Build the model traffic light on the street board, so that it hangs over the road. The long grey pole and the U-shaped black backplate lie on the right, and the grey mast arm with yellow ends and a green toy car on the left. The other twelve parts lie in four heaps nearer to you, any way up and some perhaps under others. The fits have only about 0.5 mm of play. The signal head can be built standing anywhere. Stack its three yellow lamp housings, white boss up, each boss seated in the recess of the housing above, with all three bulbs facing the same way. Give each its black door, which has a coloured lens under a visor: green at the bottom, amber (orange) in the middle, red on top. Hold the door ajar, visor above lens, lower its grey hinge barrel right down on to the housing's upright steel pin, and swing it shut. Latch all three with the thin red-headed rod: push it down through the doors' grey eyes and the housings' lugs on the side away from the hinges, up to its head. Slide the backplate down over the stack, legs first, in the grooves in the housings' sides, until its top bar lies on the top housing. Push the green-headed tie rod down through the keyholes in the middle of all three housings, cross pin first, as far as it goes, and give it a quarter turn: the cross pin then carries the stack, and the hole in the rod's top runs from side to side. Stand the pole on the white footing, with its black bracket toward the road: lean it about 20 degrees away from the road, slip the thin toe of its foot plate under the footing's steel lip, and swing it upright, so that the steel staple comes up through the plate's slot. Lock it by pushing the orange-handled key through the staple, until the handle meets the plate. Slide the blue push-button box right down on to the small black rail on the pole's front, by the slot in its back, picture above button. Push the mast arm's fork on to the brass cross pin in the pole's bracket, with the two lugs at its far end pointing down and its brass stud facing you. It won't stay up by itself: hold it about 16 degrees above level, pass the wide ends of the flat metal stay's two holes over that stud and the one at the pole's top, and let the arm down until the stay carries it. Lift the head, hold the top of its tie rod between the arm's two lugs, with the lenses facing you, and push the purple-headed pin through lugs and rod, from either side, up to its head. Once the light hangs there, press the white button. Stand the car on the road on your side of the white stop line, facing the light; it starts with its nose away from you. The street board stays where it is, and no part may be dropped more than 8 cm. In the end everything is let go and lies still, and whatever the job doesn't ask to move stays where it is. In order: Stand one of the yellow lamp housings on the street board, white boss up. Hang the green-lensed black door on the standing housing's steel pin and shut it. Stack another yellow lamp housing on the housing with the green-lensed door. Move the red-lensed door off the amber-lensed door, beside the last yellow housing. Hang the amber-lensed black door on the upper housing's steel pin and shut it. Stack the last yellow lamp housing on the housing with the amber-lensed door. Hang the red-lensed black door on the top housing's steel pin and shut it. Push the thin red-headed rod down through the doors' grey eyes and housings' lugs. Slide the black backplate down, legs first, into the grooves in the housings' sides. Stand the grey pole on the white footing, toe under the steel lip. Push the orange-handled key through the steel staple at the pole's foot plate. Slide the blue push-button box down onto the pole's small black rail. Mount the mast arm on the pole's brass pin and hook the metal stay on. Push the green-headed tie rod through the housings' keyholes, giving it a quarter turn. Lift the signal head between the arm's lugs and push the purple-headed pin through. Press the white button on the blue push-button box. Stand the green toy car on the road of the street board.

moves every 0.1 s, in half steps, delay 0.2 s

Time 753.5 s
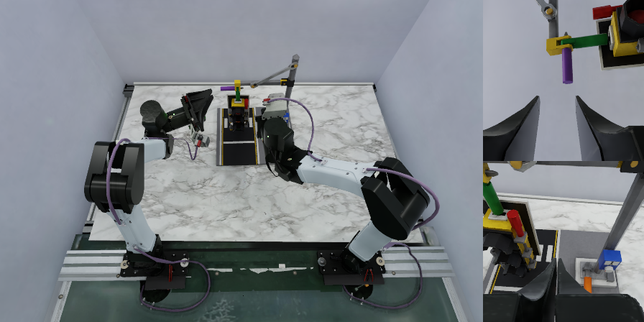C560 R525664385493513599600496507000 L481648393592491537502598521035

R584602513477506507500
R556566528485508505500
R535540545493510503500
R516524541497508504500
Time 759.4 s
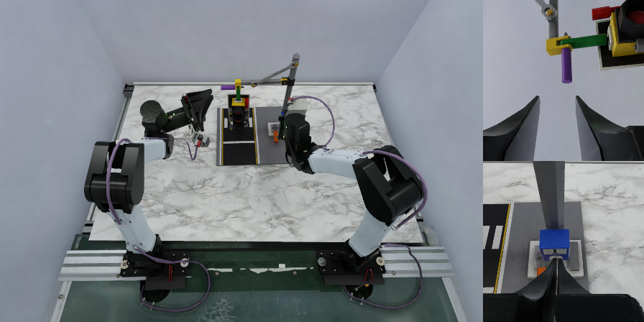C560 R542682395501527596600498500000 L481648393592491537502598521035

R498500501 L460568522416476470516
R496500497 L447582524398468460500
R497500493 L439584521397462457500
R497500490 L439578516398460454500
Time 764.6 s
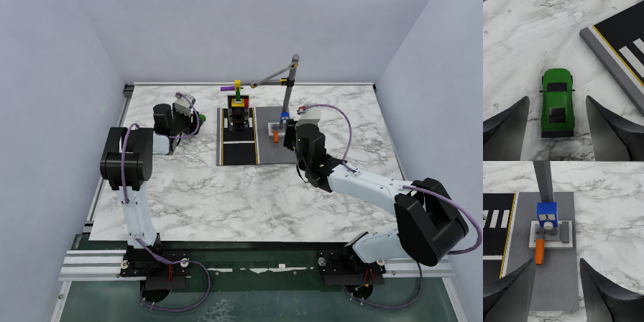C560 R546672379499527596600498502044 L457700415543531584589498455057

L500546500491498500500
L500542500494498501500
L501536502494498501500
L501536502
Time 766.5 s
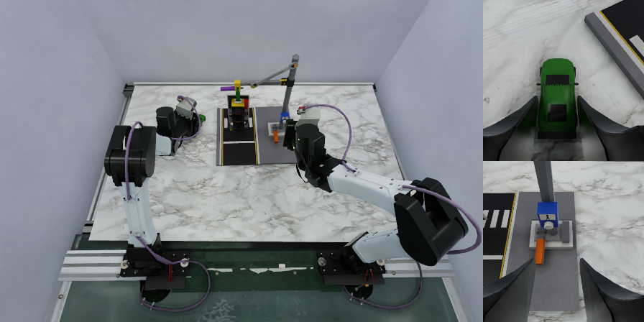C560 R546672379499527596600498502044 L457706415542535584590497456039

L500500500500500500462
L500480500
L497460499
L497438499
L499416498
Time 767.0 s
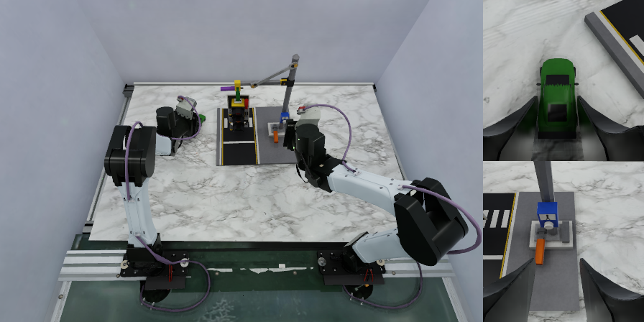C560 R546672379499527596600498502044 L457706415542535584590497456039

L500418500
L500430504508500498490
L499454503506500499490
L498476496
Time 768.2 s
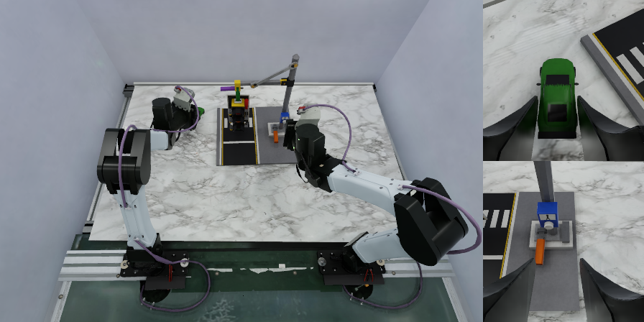C560 R546672379499527596600498502044 L457694415542534584590497456039

L499508498
L501508497
L501508497
L501508497
L501508497
L501508497
L501508497
L504502476499496498490
L507498454500490500490
L510492420500482500490
L514466409507474501490
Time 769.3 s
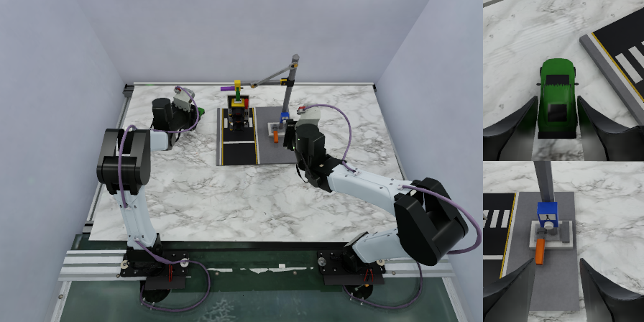C560 R546672379499527596600498502044 L457698412542537583590495457039

L527446400513466500490
L532444397516460501490
L546454402513456500490
L553468408512452501490
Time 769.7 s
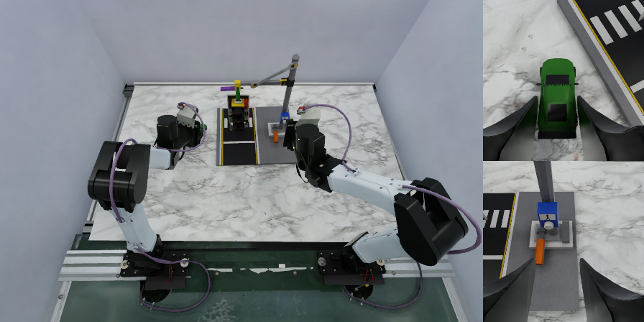C560 R546672379499527596600498502044 L464696392535539585593495465039

L564480426509448500490
L569490440507444501490
L566500461506444499490
L558508476504442500490
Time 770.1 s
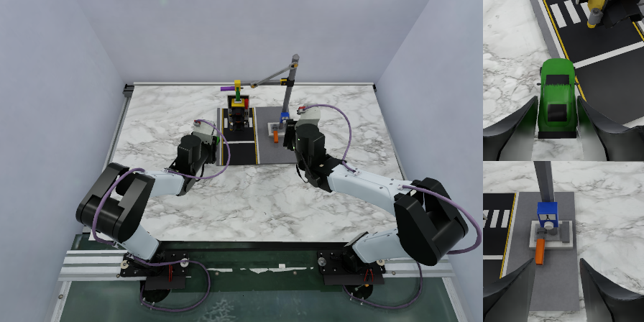C560 R546672379499527596600498502044 L481693376525537590597496475039

L550514502503444501490
L548520517504448503490
L536524523502460504490
L526530525503468505490
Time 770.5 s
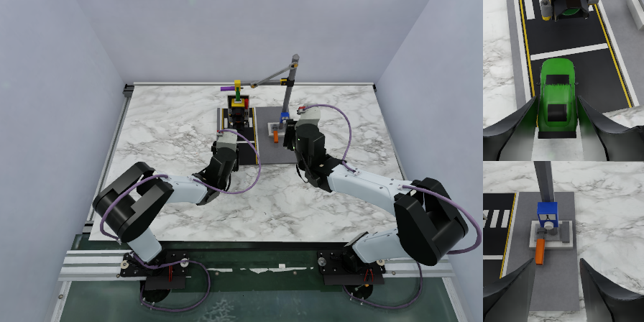C560 R546672379499527596600498502044 L496694372511536593599494491039

L509532527501476506490
L502530528503480505490
L495528522503486505490
L493524521503488505490
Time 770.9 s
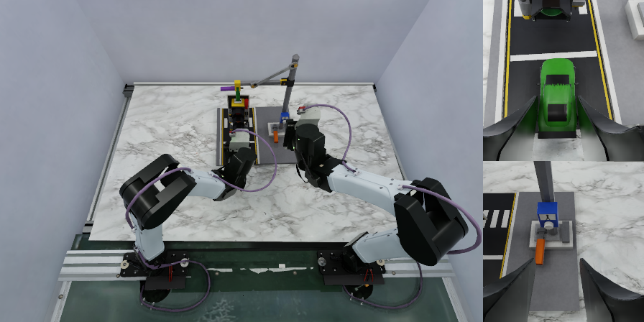C560 R546672379499527596600498502044 L501699375503537593600494499039

L492512520504488505490
L494502521506488504490
L495494518507490501490
L493492517507490501490
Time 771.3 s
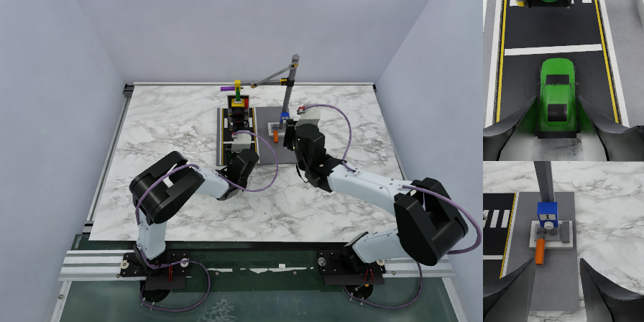C560 R546672379499527596600498502044 L502703376502538592600496500039

L491496513507490501490
L491496513506490504490
L492498511505490502490
L493498508504492503490
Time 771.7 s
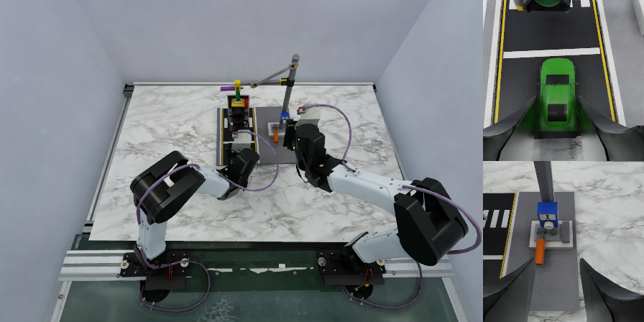C560 R546672379499527596600498502044 L502702376501537593600495501039

L495498504
L496498502
hold
hold
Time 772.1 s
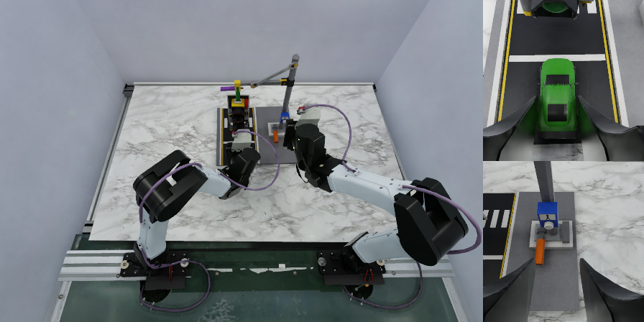C560 R546672379499527596600498502044 L501702378497535594600496504039

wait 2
L501504497
L501508497
L502510495
L502512495
L500512496
L500510496
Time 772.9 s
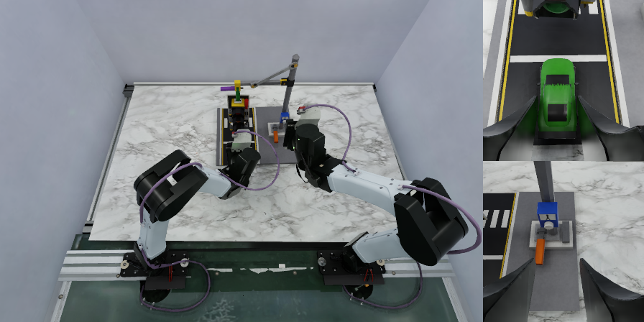C560 R546672379499527596600498502044 L501703378497535594600497505039

L499510494
L499510494
L499508494
L497508495
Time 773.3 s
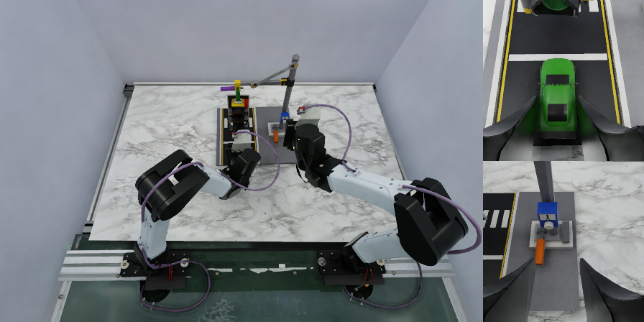C560 R546672379499527596600498502044 L501703378497535594600496505039

L497508495
L497506495
L497508493
L497508493
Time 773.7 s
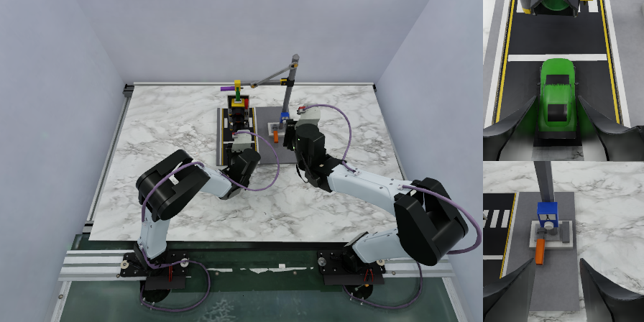C560 R546672379499527596600498502044 L501703378497534594600496505039

L497508493
L497508495
L498504496
L499502498
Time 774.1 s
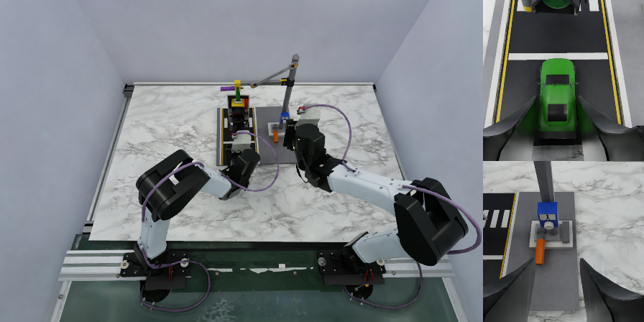C560 R546672379499527596600498502044 L501704377497535594600496505039

L499504498
L499504498
L499504498
L499504498
L499504498
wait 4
L498502496
L500500496
L499500494
L498500492
L499502494
L499504494
L500504496
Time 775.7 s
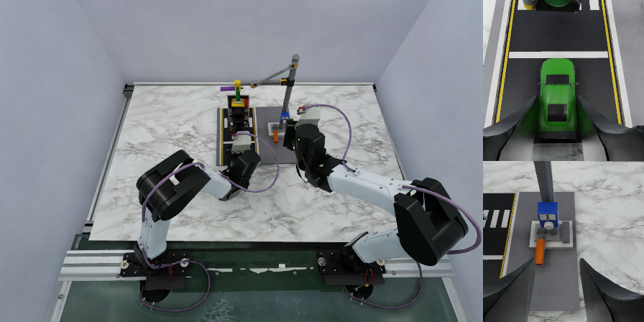C560 R546672379499527596600498502044 L501704377496534594600496505039

L500502496
L500504496
L500502496
L500502496
L500502496
L500504496
L500504496
L500502496
L500504496
L500502496
L500502496
L498504496
L499502498
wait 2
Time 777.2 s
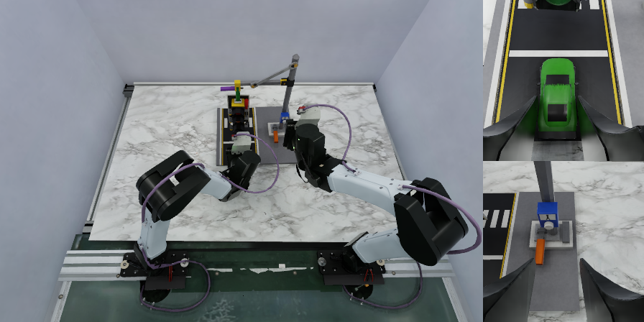C560 R546672379499527596600498502044 L501704377496534594600496505039

hold
L498500501500500500526
L501500502500500500526
L501498502502500499524
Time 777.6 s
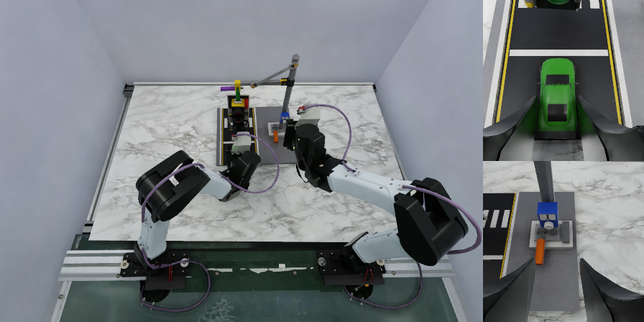C560 R546672379499527596600498502044 L501704376496534594600496505039

L498496505
L498492505
L497488504
L497476499
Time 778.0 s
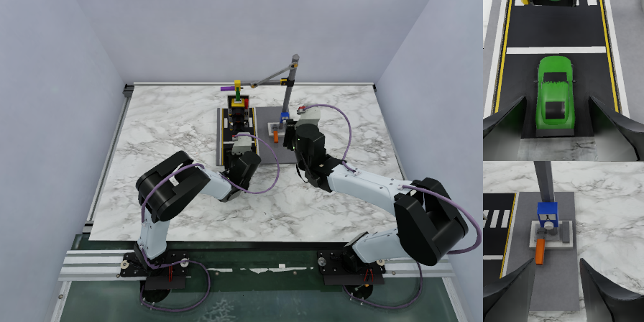C560 R546672379499527596600498502044 L501704376498535594600496504063

L497462495
L496436491505500497500
L498410492511502495500
L497380488520504490500
L494362483526508490500
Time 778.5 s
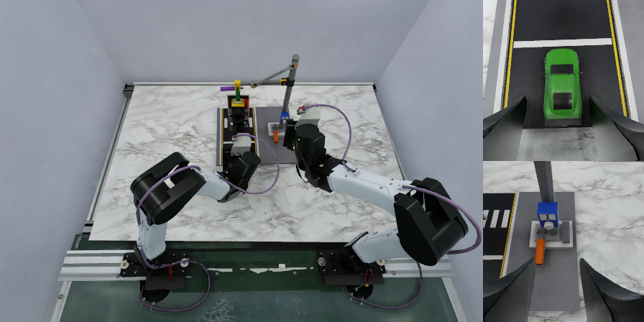C560 R546672379499527596600498502044 L499702373497538592600500503063

L490360474530512492500
L487360473530514494500
L487368473531514496500
L487374473531514496500
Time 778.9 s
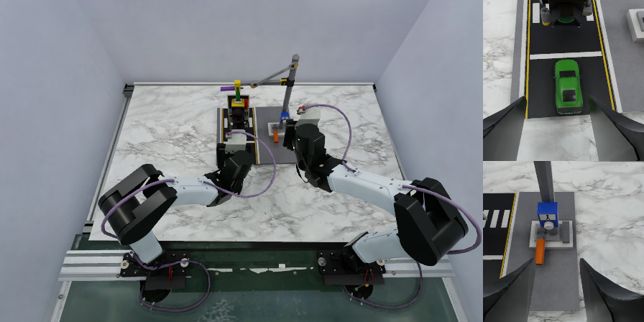C560 R546672379499527596600498502044 L496685367503530595600496498063

L490396480530512497500
L496410487525510497500
L502434499521506497500
L507448505517504494500
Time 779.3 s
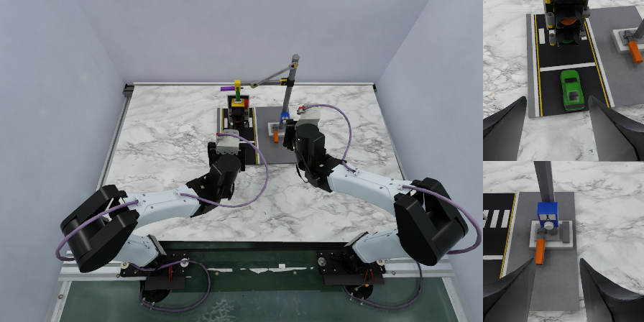C560 R546672379499527596600498502044 L492673362508522597600497492063

L509458509514502493500
L509460509514500493500
L512458510514500491500
L512458510514500491500
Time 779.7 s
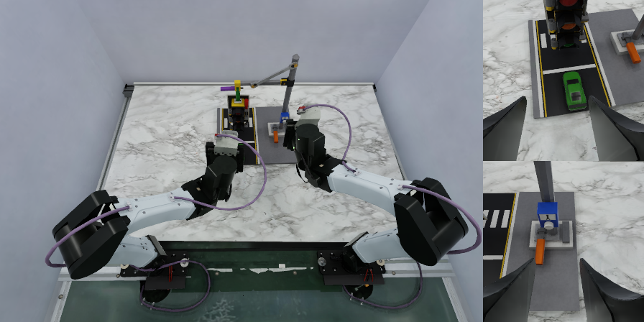C560 R546672379499527596600498502044 L492671361510521597600499490063

L510458511513500489500
L510462511513500489500
L509466509511498490500
L506472508509498491500
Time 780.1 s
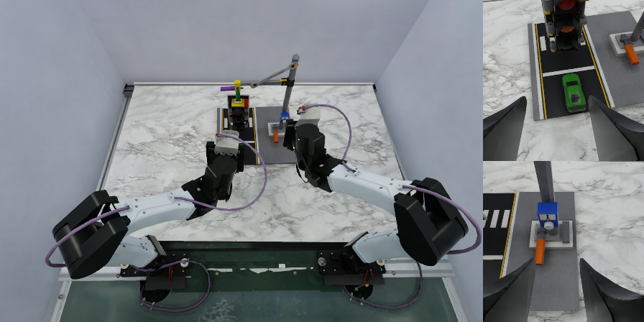C560 R546672379499527596600498502044 L493670361510518598599499490063

L504482505504498494500
L502488504
L501494502
hold
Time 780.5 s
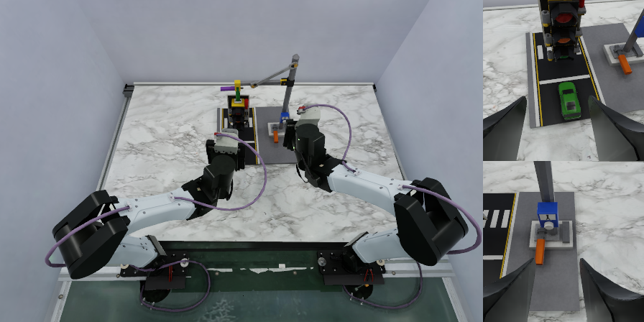C560 R546672379499527596600498502044 L494666362511514598599496489063

L497504499
L497506499
L497506499
L497504499
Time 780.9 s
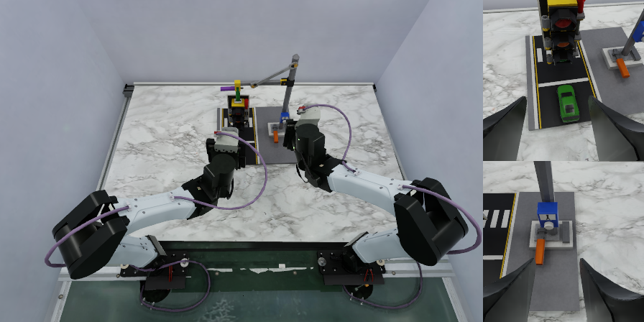C560 R546672379499527596600498502044 L494666362511514598599495490063

L499504498
hold
hold
hold
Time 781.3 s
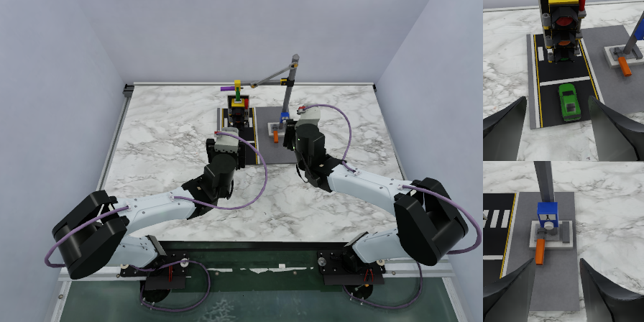C560 R546672379499527596600498502044 L494666362510515598599496490063

hold
hold
hold
hold
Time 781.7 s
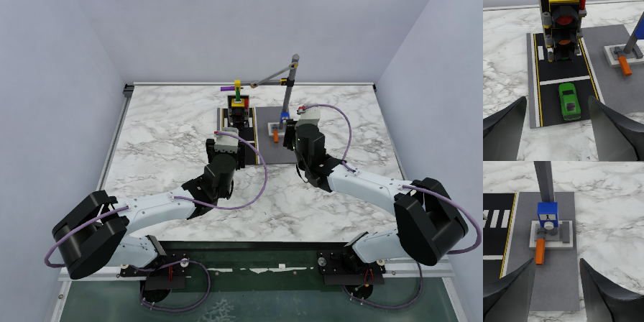C560 R546672379499527596600498502044 L494666362510515598599496490063

hold
hold
hold
hold
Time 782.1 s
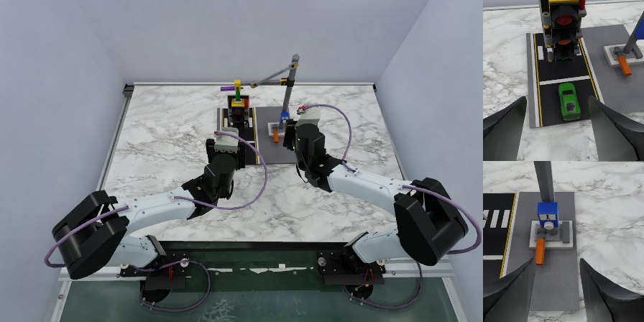C560 R546672379499527596600498502044 L494666362510515598599496490063

hold
hold
hold
hold
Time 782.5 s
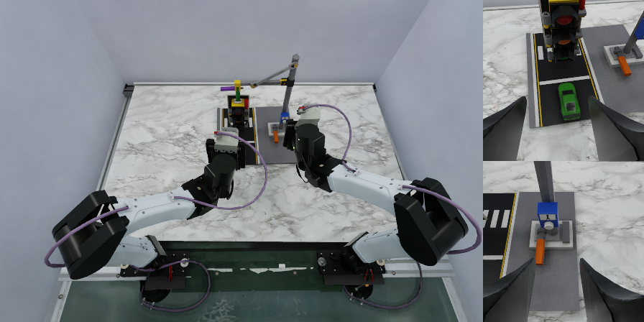C560 R546672379499527596600498502044 L494666362511515598599496490063

done
